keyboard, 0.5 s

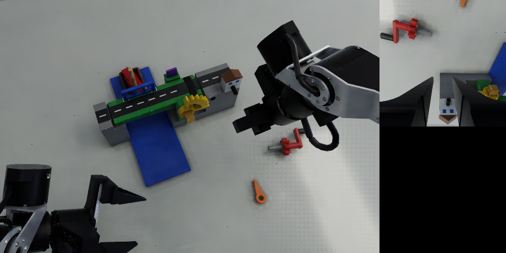R 141 517 257, -13 96 26, -92 -1 -40, 30. L -97 546 67, 78 60 16, 20 -49 85, 82. Camera 636, 0 91 42, 100 0 0

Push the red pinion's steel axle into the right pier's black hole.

R> d29 f12 s12 i8 q19 l4
